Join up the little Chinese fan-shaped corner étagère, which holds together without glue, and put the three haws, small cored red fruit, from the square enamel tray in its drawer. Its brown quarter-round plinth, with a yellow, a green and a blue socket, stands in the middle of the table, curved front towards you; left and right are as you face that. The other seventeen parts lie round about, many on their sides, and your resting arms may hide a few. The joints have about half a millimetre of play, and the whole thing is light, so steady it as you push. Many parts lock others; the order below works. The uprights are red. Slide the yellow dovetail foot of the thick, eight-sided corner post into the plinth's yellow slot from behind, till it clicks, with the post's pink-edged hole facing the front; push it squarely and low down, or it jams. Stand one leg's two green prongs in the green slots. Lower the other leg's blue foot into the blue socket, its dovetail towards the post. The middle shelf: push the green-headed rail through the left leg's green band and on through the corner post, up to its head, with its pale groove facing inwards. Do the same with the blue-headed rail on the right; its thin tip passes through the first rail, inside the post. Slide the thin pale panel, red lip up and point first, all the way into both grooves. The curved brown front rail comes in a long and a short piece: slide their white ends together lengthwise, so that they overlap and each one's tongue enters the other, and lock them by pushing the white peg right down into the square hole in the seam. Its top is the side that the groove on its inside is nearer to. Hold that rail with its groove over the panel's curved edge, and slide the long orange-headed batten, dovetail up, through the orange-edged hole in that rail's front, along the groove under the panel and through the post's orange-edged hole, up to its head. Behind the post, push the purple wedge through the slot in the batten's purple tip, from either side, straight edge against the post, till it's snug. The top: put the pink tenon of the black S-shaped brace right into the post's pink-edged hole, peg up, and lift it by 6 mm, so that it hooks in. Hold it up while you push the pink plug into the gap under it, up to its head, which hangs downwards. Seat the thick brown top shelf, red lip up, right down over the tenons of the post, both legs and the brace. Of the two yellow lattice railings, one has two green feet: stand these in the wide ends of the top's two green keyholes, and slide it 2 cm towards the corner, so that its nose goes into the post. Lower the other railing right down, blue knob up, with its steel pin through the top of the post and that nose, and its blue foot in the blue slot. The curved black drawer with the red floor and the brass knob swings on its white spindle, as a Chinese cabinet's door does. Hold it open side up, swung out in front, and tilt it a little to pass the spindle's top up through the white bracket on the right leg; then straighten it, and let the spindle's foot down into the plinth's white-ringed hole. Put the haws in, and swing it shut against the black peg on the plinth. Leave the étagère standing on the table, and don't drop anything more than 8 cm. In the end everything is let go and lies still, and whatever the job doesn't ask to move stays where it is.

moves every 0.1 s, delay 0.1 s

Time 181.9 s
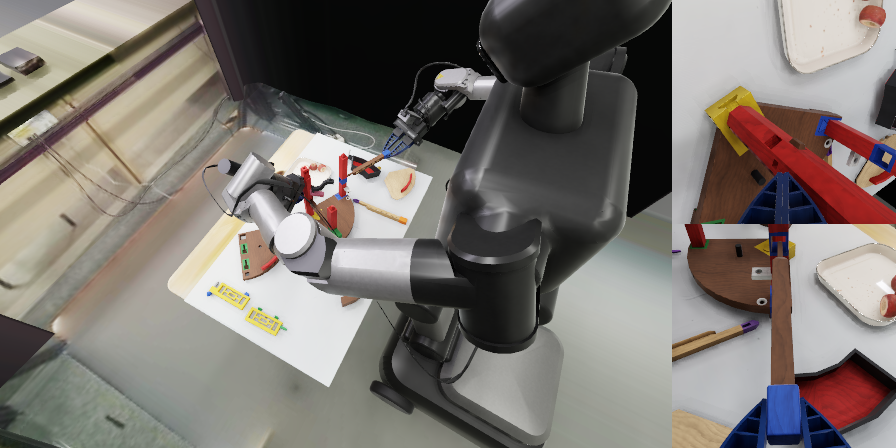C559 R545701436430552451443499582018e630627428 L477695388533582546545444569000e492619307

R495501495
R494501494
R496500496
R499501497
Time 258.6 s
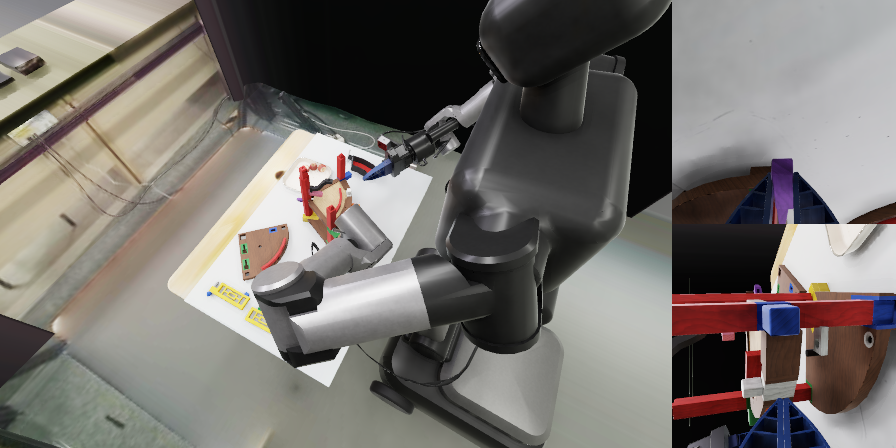C559 R525698409413525457520597516000e621624434 L505711344485596524416500446011e485612279

R483488529506491493500 L464483506501511501490
R488492519505495496500 L477490504501506501490e498487492
R486492515505495496500 L476491505500506501490e499490495
R483493515504493493500 L473490507500510500490
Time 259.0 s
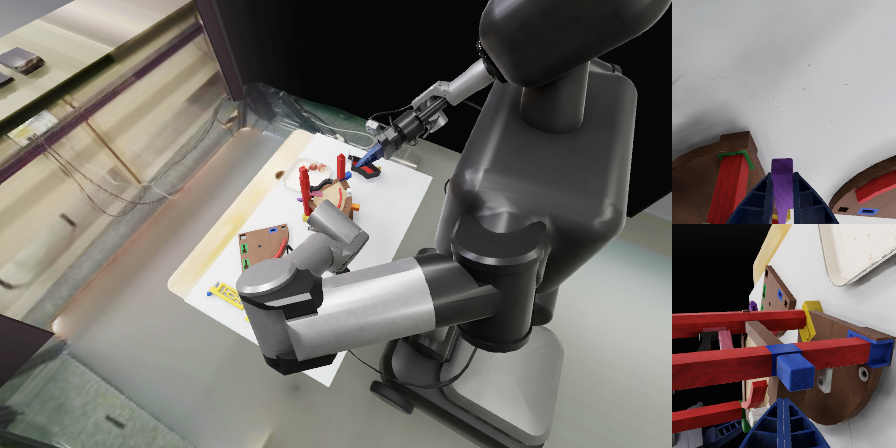C559 R520695417420535451526593525000e613616441 L494706346488596526409500458011e483603276

R475486523506492494500 L461486511501510502490
R484491514504495497500 L476492507501505501490
R482493509504495497500 L477493508501505501490
R480496506505493493500 L473493511500511500490
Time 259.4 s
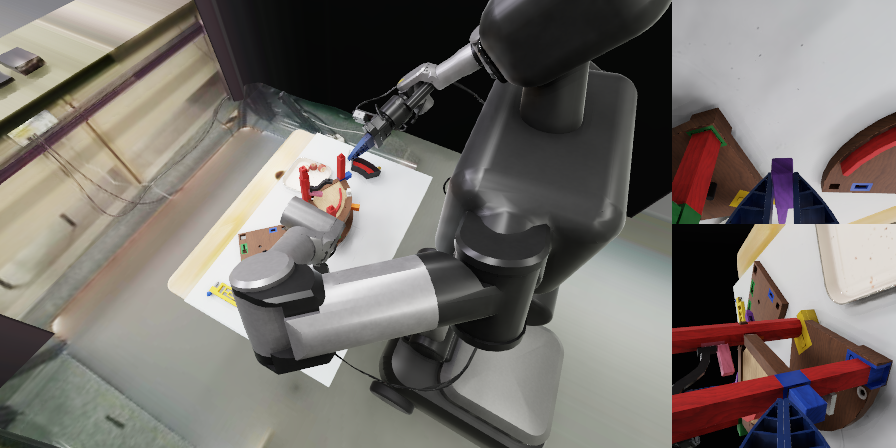C559 R514692423428544446531589532000e603611444 L484702348491596527405499470011e482597276

R470489507506492494500 L463490515500511501490
R467491499506491493500 L466492520501512501490e499501513
R464494492506490492500 L470495525501514501490e500508516
R468494489505491494500 L478497522501511500490
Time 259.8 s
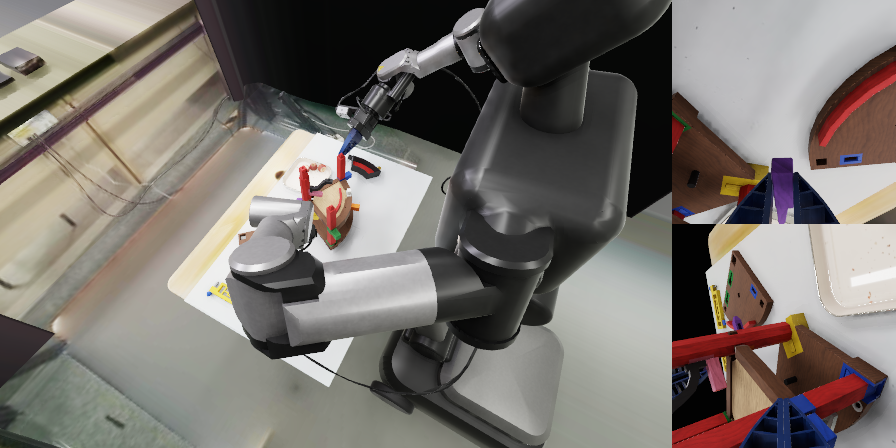C559 R504690424441556442537583543000e590607444 L471699354495596529401499489011e481595280

R472497485505493495500 L489501524500510500490
R474502478505493494500 L496504528500511500490
R473501474505492495500 L500504531501512500490
R475502473504493495500 L504505525500509500490
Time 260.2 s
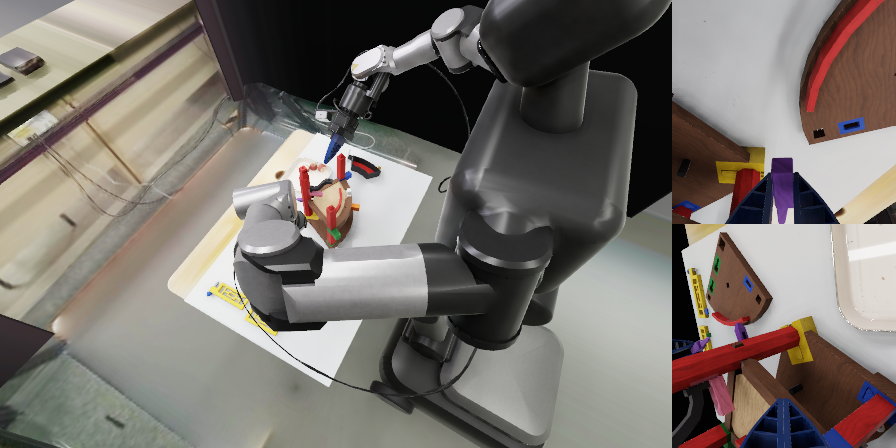C559 R493690416453565440539576552000e575606439 L466700365500596529400498506011e482599289

R478504471504494495500 L510506521500507500490
R481505471503494496500 L512506519500507500490
R487503483502497498500 L506504511500504500490
R491503486502498498500 L505503508
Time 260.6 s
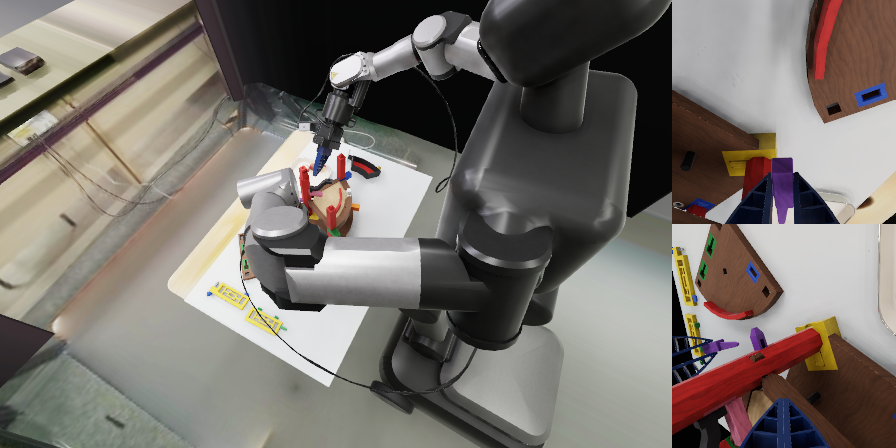C559 R486691406463570440539571559000e563606433 L469702373503596529401498517011e484603297

R492504486502498498500 L505503507
R490503482501497499500 L506503508
R493502489 L503501505
R495502491 L501500503
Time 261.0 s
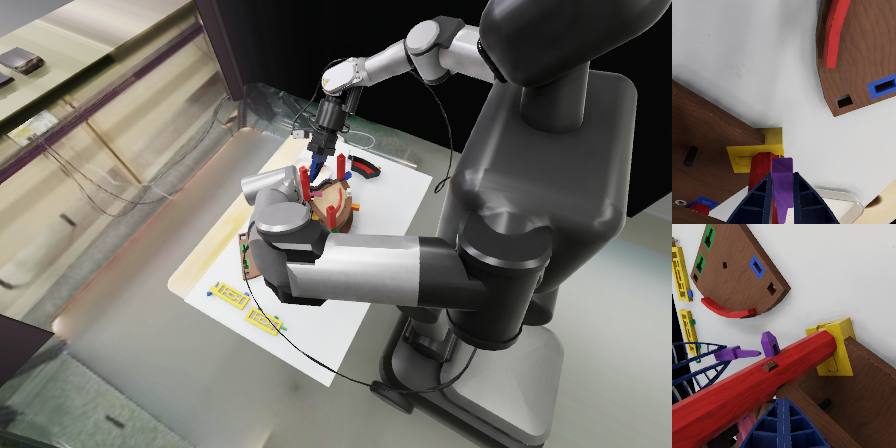C559 R483693400466572440539569561000e559606429 L471703375503596529401498517011e484604299

R496503492 L500500502
R497503490 L500500502
R497503492
R497503493
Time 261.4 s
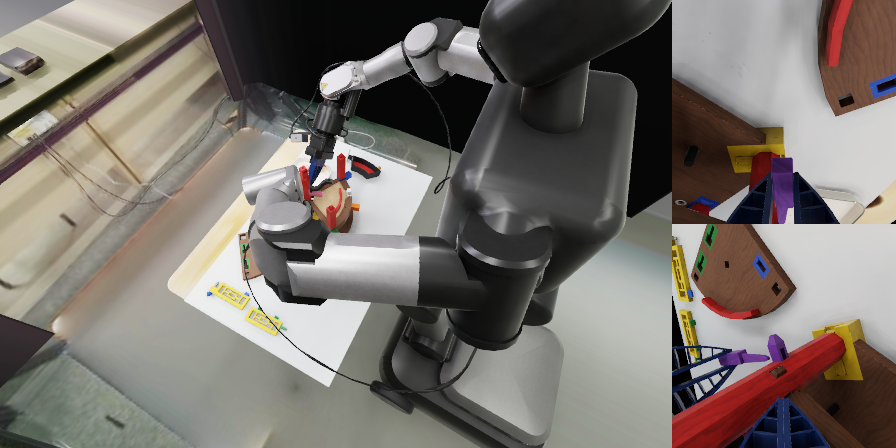C559 R482694397466573440538569562000e558607428 L472703375503596529401498517011e484604299

R497503494
R497503495
R497502496
R498501497
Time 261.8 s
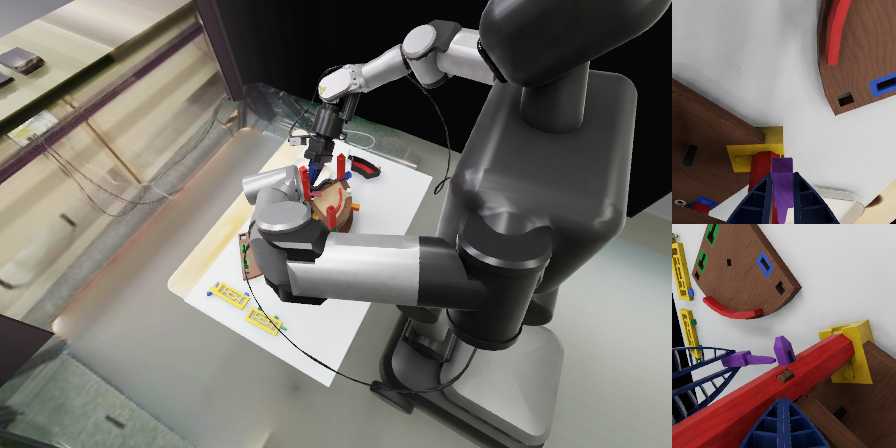C559 R481695395466573440538569562000e557607427 L472703375503596529401498517011e485604299

hold
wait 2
L500500501
L500500503
L500500504
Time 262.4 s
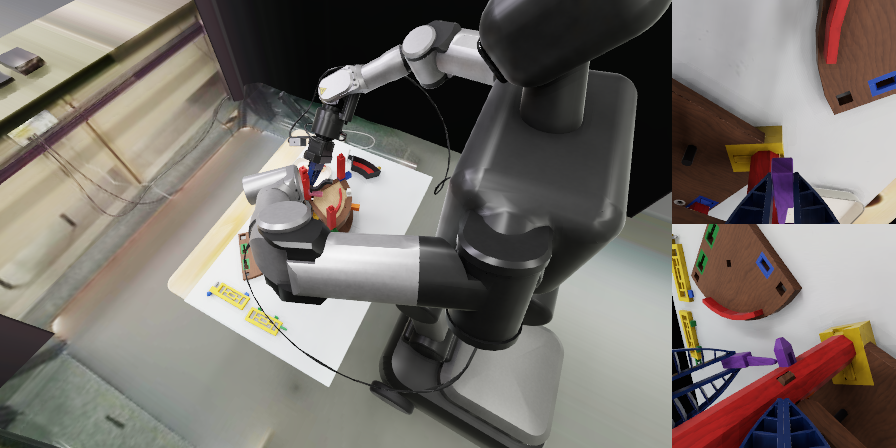C559 R481695395466573440539569562000e557607427 L471703376503596529402498517011e485604300

L500499503
L500499504
L501499506
L502499507
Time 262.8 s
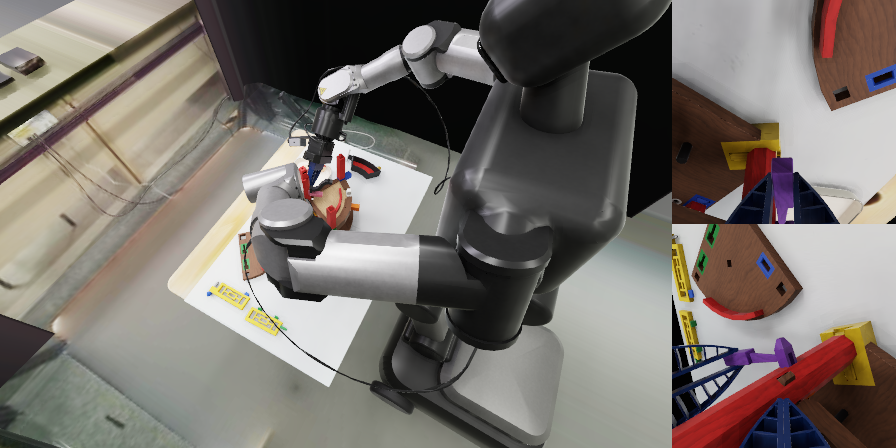C559 R481695395466573440539569562000e557607427 L471703377503596529402498517011e485605301

L502499507
L503499506
L503498505
L503498505
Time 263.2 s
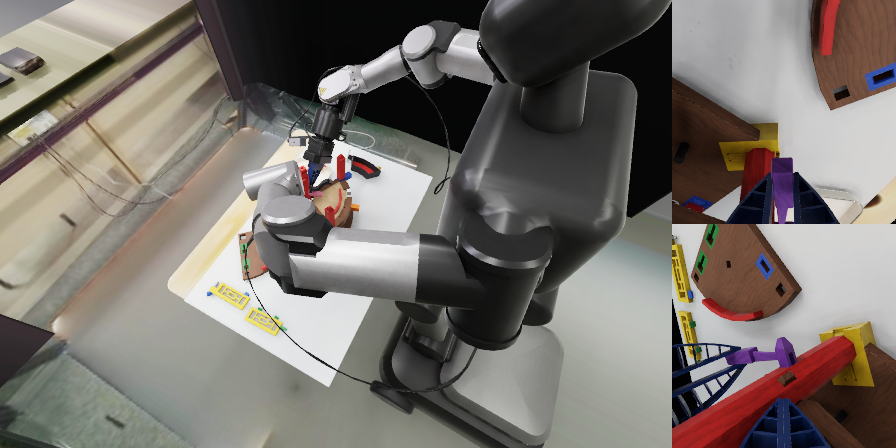C559 R481695395466573440538569562000e557607427 L471704378503596528401498517011e486605303

L503498505
L503498505
L503498505
L503498505
L503498505
L503498505
L503498505
L503498505
L503498505
L503498505
L503497502
L502497500
L501497498
L500498496
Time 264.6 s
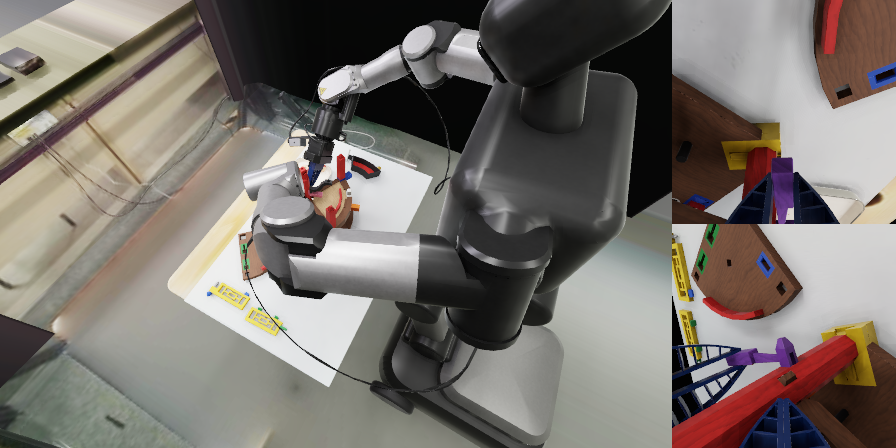C559 R481695395466573440539569562000e557607427 L471703378503596529402498517011e485605302

L499499497
hold
hold
hold
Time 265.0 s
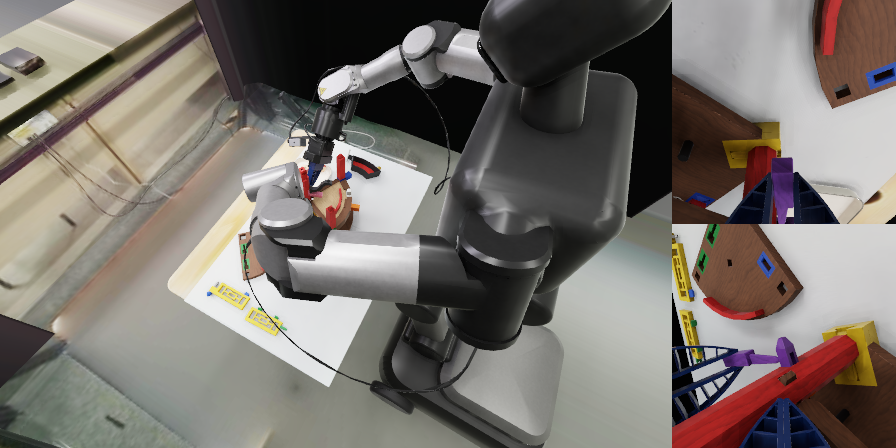C559 R481695395466573440539569562000e557607427 L471703377503596529402498517011e485604301

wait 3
L500501502
L501500504
L503500506
L503500507
L502499505
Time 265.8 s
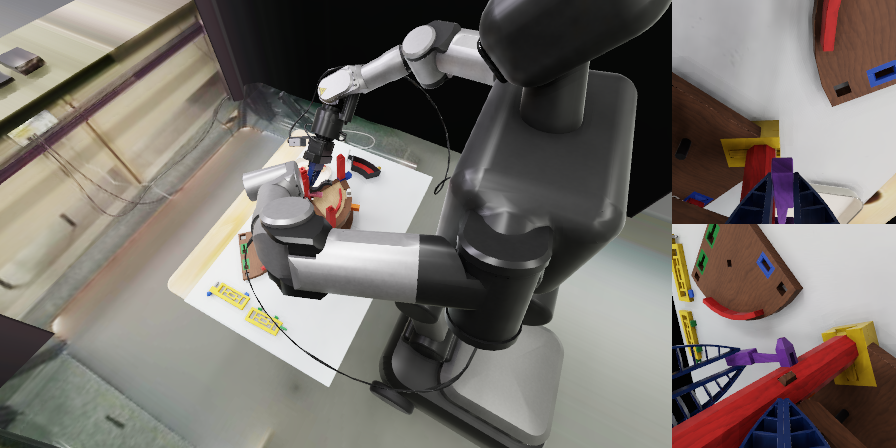C559 R481695395466573440538569562000e557607427 L471703378503596529401498517011e485605302

L501499503
hold
hold
hold
